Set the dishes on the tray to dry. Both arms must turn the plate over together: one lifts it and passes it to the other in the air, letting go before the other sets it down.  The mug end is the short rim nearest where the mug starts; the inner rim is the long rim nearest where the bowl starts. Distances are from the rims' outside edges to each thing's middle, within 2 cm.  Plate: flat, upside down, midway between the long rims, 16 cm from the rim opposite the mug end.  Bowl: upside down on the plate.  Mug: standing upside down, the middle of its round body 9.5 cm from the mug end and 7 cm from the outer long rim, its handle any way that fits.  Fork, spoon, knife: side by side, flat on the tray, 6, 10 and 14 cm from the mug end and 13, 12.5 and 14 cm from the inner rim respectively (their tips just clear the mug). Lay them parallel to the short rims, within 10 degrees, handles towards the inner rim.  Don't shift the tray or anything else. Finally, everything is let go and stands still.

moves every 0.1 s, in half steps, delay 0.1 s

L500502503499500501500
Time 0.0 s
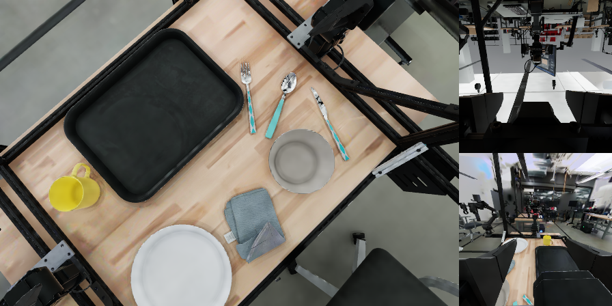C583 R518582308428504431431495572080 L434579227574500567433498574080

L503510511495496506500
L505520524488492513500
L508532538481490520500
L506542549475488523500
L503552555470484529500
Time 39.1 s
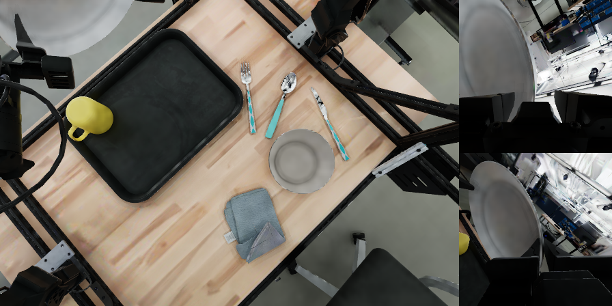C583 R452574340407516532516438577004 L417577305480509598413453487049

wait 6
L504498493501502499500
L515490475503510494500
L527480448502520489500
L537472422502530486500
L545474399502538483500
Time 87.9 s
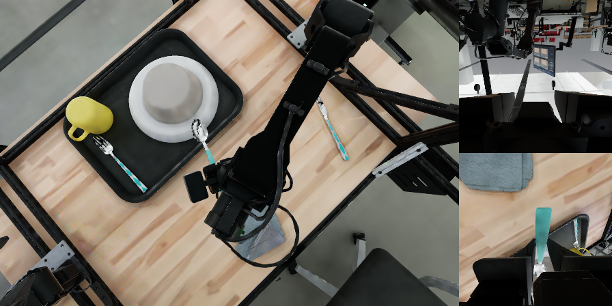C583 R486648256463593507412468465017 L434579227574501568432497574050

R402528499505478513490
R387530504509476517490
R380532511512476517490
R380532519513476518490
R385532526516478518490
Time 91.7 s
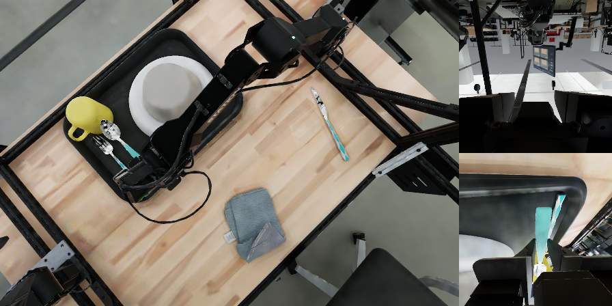C583 R437664263442581505439460432017 L434579227574501568432497574050

R493528493485498486490
R494518495491500492490
R497514497
R500512497
R500514500
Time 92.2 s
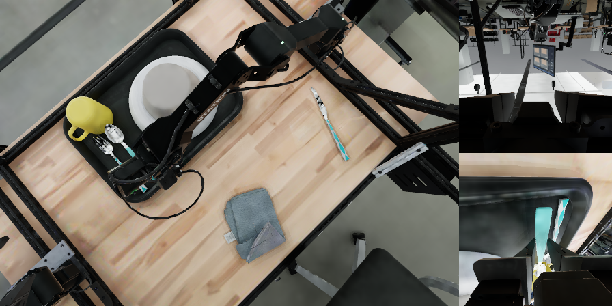C583 R435669263448586498435460435017 L434579227574501568432497574050

R500516500
R497508497500500500515
R496500496500500500515
R496496496500500500513
hold
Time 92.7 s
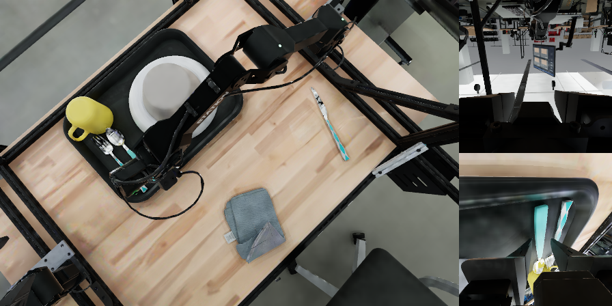C583 R435671262448585498435459435030 L434579227574501568432497574050

R500488500
R501476501
R503476500
R504476501500500500508
R507476504500500500508
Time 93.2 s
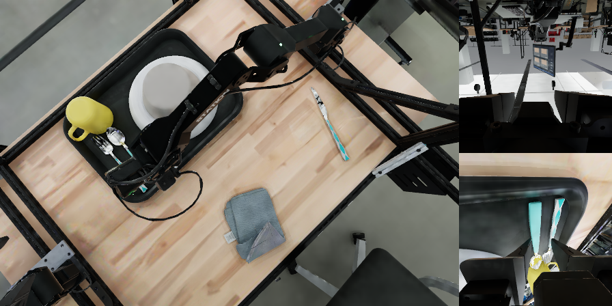C583 R435667262448586498435460435032 L434579227574501568432497574050

R507470507500500500505
R507472507
R509474505
R510472504
R509470505
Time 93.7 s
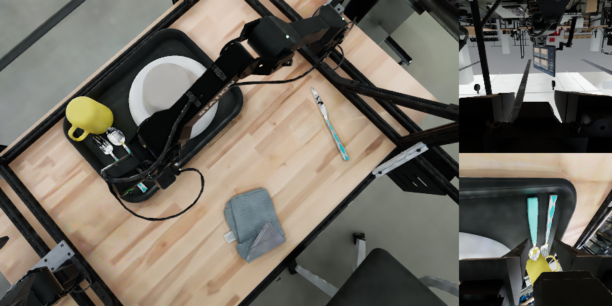C583 R437660263448586498435460435038 L434579227574501568432497574050

R507474507
R504486504
R501496501
hold
hold
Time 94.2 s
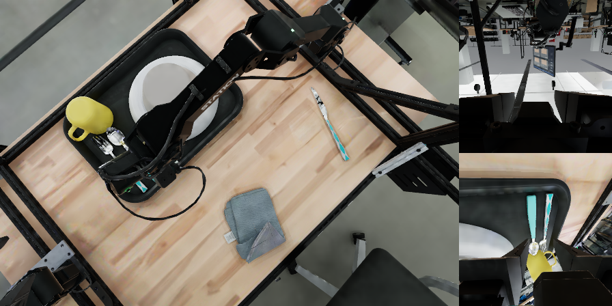C583 R438656264448586498436460435038 L434579227574501568432497574050

R507500496
R525502479496500496500
R554500460493500493500
R584500442488500489500
R612504433487500485500
R636506430485502483500
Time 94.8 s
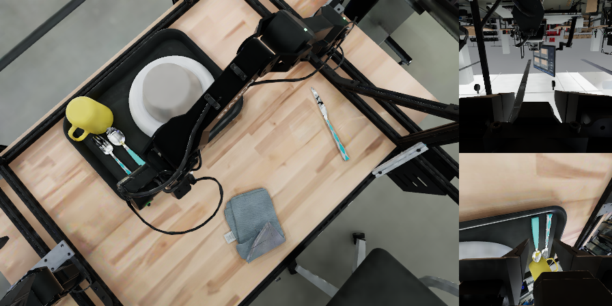C583 R450656256453588494433460437038 L434579227574501568432497574050

R661508434485502481500
R679508443487504476500
R692508456489504473500
R703512474492506473500
R708512495495508473500
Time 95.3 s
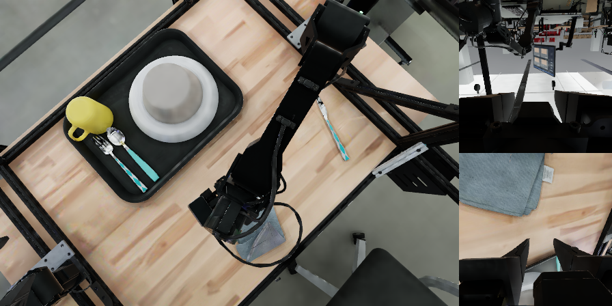C583 R493658242469594486424467444038 L434579227574501568432497574050

R706514515499508472500
R696514536503510473500
R683516556506510476500
R666516571508512477500
R647516577509512481500
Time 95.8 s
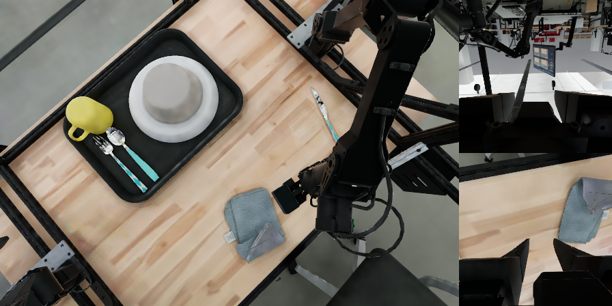C583 R538660247487598488415483450038 L434579227574501568432497574050

R626514582511510485500
R603514583511510488500
R582512577510508490500
R562512566510508493500
R541508550508506494500
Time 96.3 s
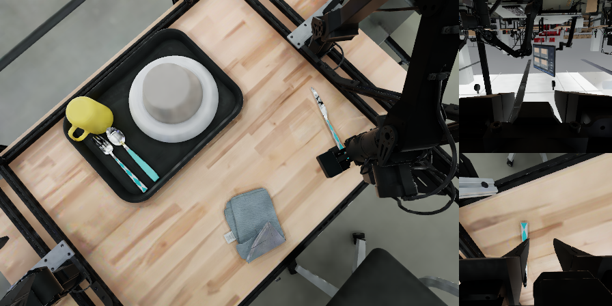C583 R569663269499600498410498457038 L434579227574501568432497574050

R524504530506504497500
R510502512
hold
hold
hold
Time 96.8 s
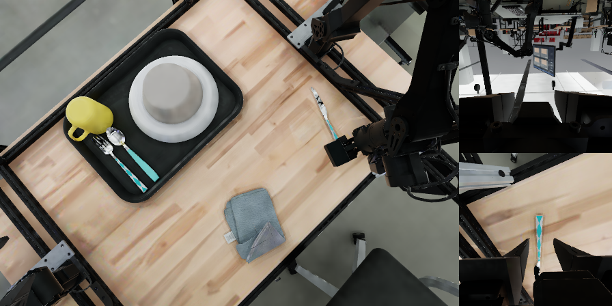C583 R573664274501600501409501459038 L434579227574501568432497574050

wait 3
R496512499500500500493
R494522497500500500493
R493530499500502500495
R494530497
R494530497
R496522499
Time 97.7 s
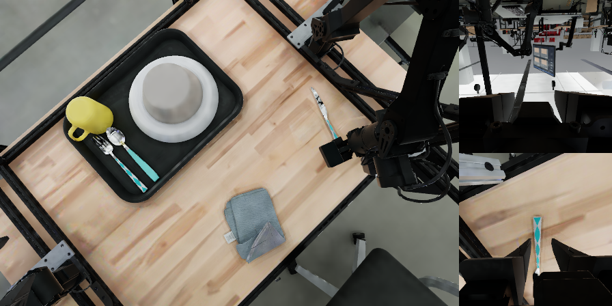C583 R572669274501600501408501461032 L434579227574501568432497574050

R500518503
R504518504
R507520507
R507518507
R503510506500502500469
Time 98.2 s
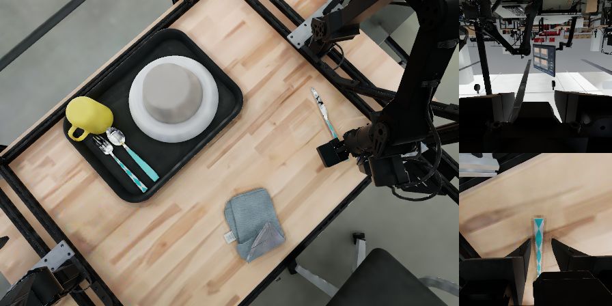C583 R572674274501600501408501460032 L434579227574501568432497574050

R501504501500502500469
R500500500500502500481
R500500500500500500489
R500500500500500500489
R500500500500500500489
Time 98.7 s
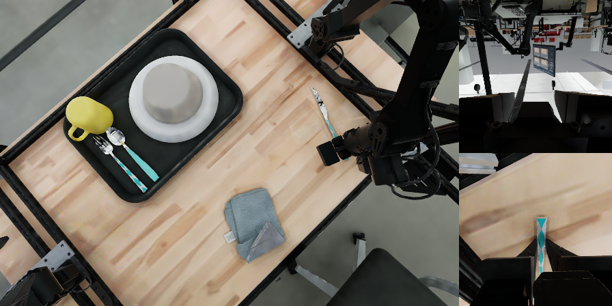C583 R573675275501600501408501461012 L434579227574501568432497574050

R496490496
R491478492
R490472490
R491472492
R491474492
R491472492
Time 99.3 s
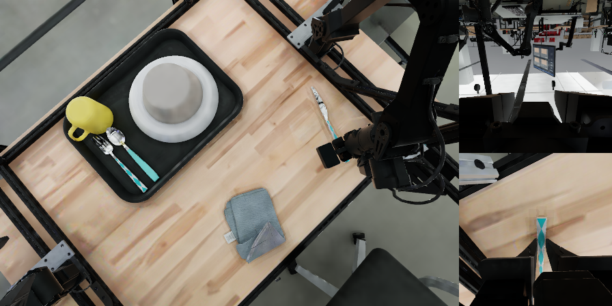C583 R571670273501600501408501462012 L434579227574501568432497574050

R493478493
R496488496
hold
hold
hold
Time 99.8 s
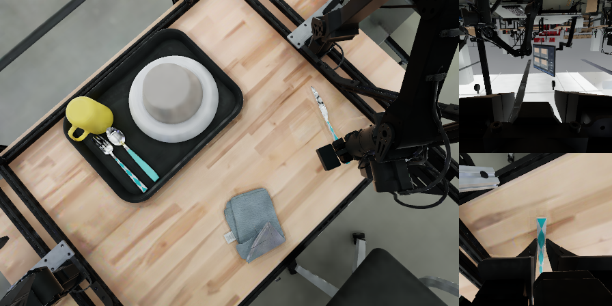C583 R570667272501600501408501462012 L434579227574501568432497574050

hold
R496498496
R479494478497496500490
R457488455494494503490
R433482437493490504490
R407480427492488506490
R383478423490486507490
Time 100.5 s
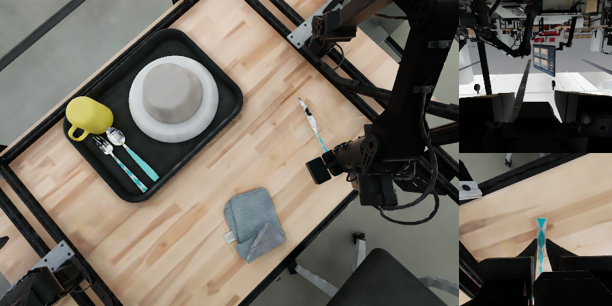C583 R560664262499600497410498457012 L434579227574501568432497574050

R360476427490486510490
R341476439493486513490
R327478453495486514490
R319478470496486516490
R324480489498486514490
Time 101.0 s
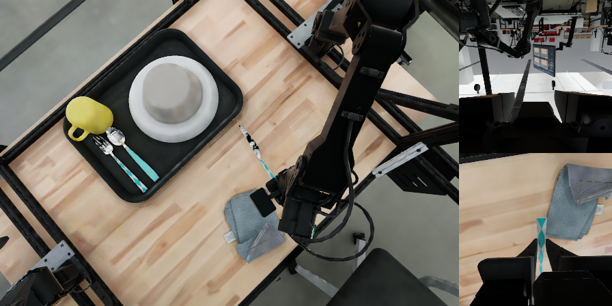C583 R522659246491599489417487446012 L434579227574501568432497574050

R333482505500488514490
R349486518502488513490
R375490522502490513490
R405492523502494510490
R445498515503496506490
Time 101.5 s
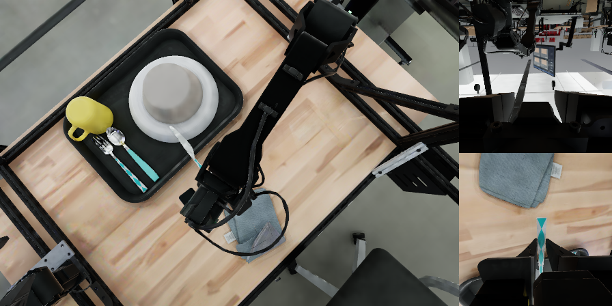C583 R487655248483598488424479439012 L434579227574501568432497574050

R479500508
hold
hold
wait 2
R479506508500500503490
R429518526502496507490
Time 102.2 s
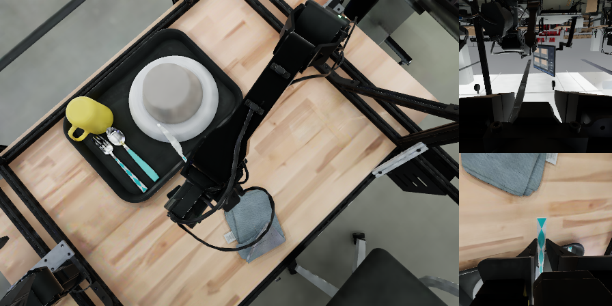C583 R480655250480597488426477437012 L434579227574501568432497574050

R372528552505492513490
R340534577508490515490
R354534583509490514490
R402524561507494510490
R458512527503496506490
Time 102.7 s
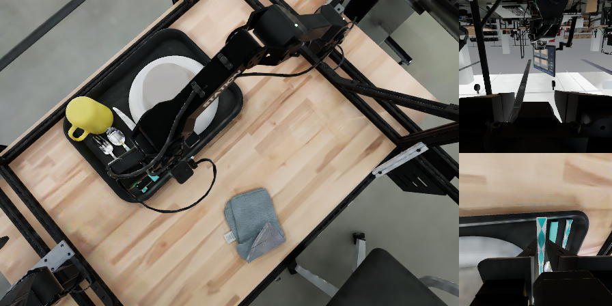C583 R449663265472596492432474431012 L434579227574501568432497574050

R492502503
hold
hold
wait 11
R497512497496500493490
R493520496490500490490
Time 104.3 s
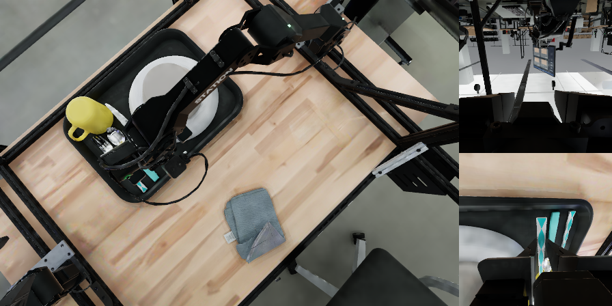C583 R446664267470595492434473430012 L434579227574501568432497574050

R491526492487500488490
R493528493485500486490
R494518495490500490490
R499512499
R497510500
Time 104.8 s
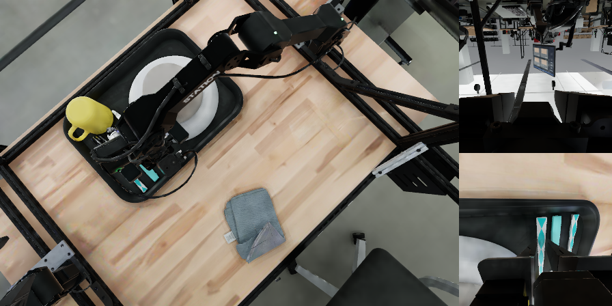C583 R445670265480596482430473433012 L434579227574501568432497574050

R500514500
R499516499
R497508497501500501514
R494500495501500501513
R496498496500500500510
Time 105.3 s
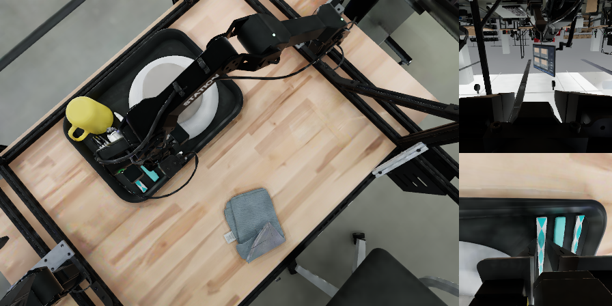C583 R445672265480596482431473433018 L434579227574501568432497574050

hold
R500488500
R499476501
R500476500
R504478501500500500540
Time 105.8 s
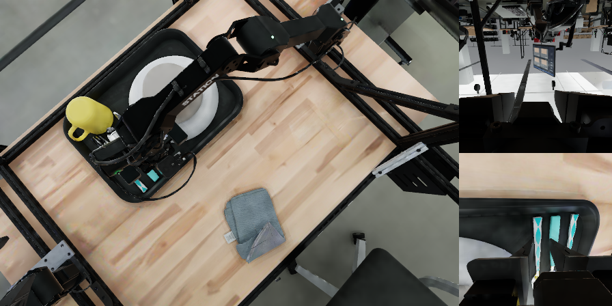C583 R444669265480596483431473433023 L434579227574501568432497574050

R506474505500500500540
R507470507500500500540
R507472507500500500525
R506480503500500500513
R504492501
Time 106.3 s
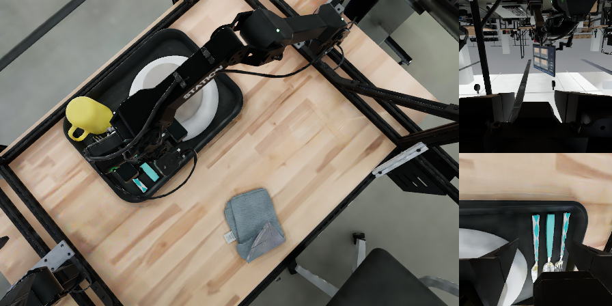C583 R445663266479596482431473433078 L434579227574501568432497574050

hold
hold
hold
hold
R500496500
R501486499499504501500
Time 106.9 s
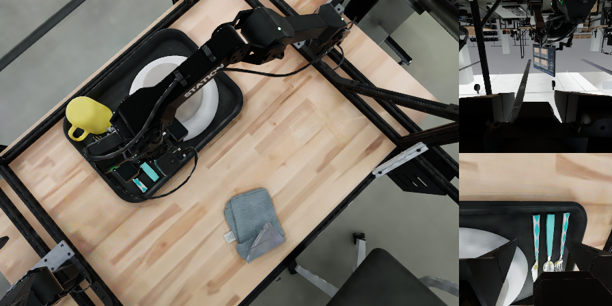C583 R446662266479596482431473433079 L434579227574501568432497574050

R504468498494508503500
R507452498490512505500
R510440501488514507500
R514426502485518508500
R520414502482520508500
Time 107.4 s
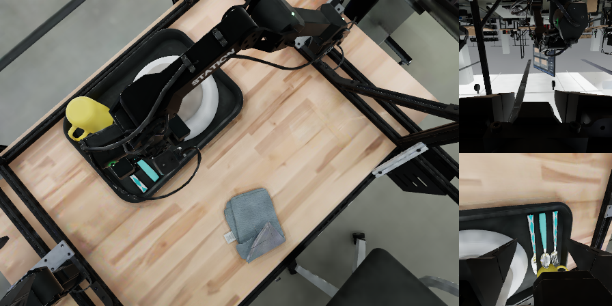C583 R447651266474594478427466441079 L434579227574501568432497574050

R524406506479524508500
R533400509476526508500
R539394514472526509500
R547392520469528509500
R555392527466528510500
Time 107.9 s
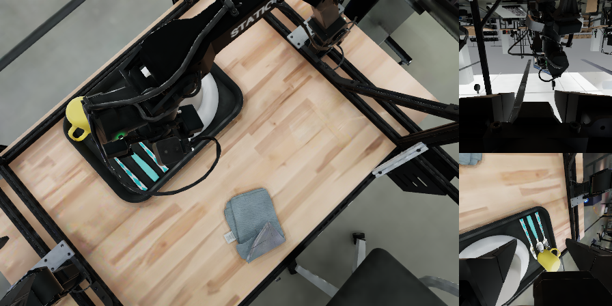C583 R454629267462587468420452463079 L434579227574501568432497574050

R560396532465528508500
R566398535461528507500
R572406540459528506500
R576414544458526504500
R578422548456524503500
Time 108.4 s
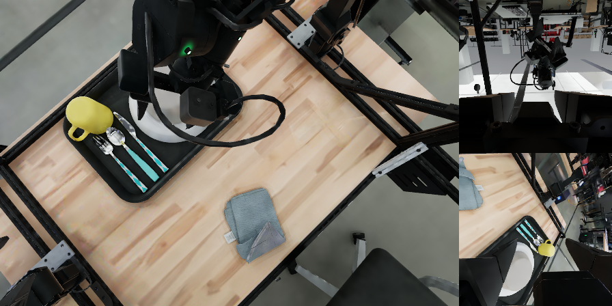C583 R471601276445569453420440505079 L434579227574501568432497574050

R581430551453524503500
R581442554453522500500
R581454551452518499500
R577462553452516499500
R574472550452514499500
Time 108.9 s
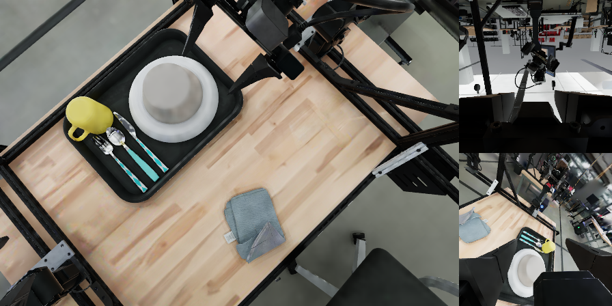C583 R491585289434547442426449543079 L434579227574501568432497574050

R569480549455512499500
R564488546456510497500
R557494542459506497500
R551500537462504497500
R544502533465504497500
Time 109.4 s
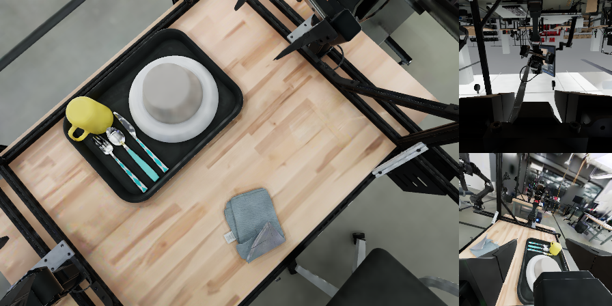C583 R508581301429524434430471565079 L434579227574501568432497574050

R539504528467502497500
R532506524472502495500
R526508519476500497500
R520508513480500498500
R513506509487500499500
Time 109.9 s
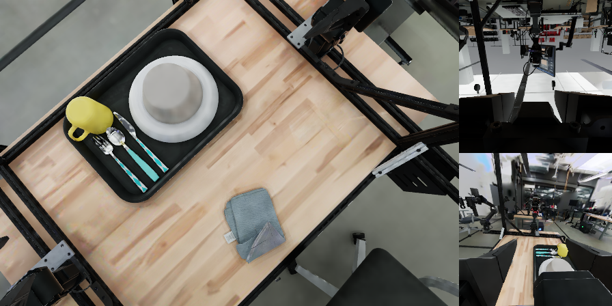C583 R516581307428508431431490572079 L434579227574501568432497574050

R509502505493500499500
R503502503
hold
hold
hold
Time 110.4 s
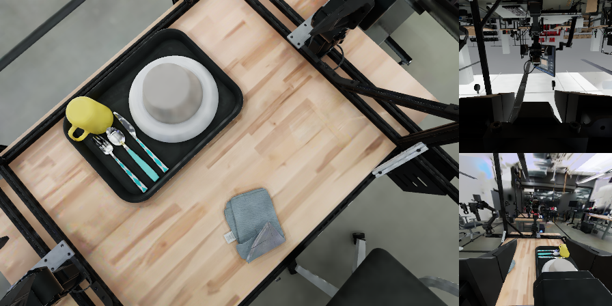C583 R518582308428504431431494572079 L434579227574501568432497574050

hold
hold
hold
hold
hold
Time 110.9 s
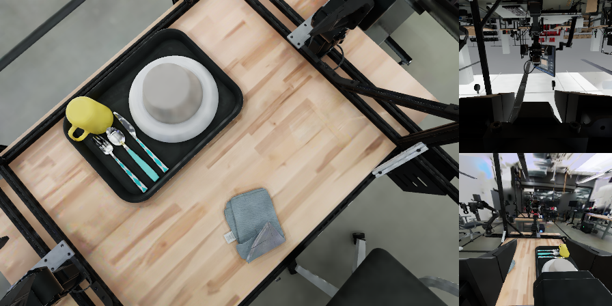C583 R518582308428504431431494572079 L434579227574501568432497574050

hold
hold
hold
hold
hold
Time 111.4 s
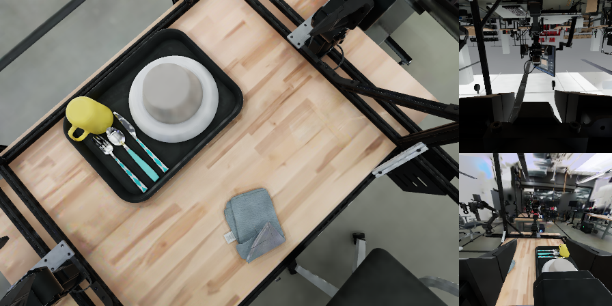C583 R518582308428504431431494572079 L434579227574501568432497574050

done
